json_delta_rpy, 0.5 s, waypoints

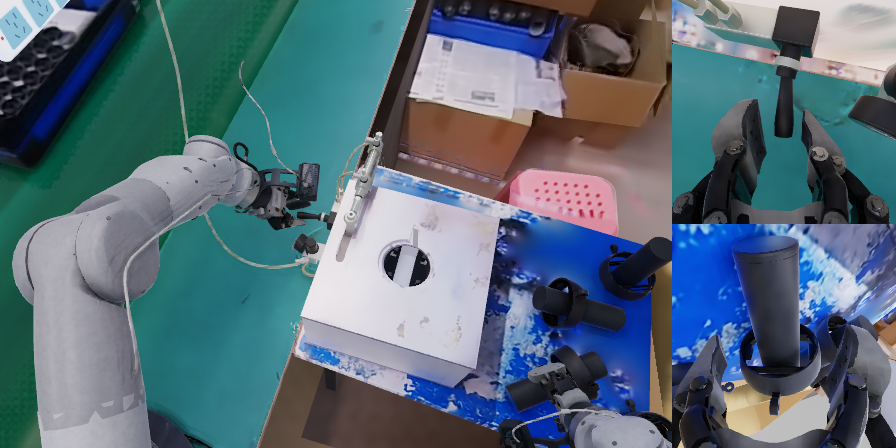R 366 -254 76, 49 12 -87, 68 57 46, 85. L 564 268 99, 28 -58 -77, -95 -26 -16, 30. Camera 116 56 911, 48 15 -87, 30 -95 0

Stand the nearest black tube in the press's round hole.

{"right": {"position": {"x": 20.9, "y": -0.8, "z": -45.0}, "rotation": {"roll": -5.4, "pitch": 3.3, "yaw": 0.6}, "grip": 0.68}, "left": {"rotation": {"roll": 0.1, "pitch": 0.0, "yaw": -0.1}}}
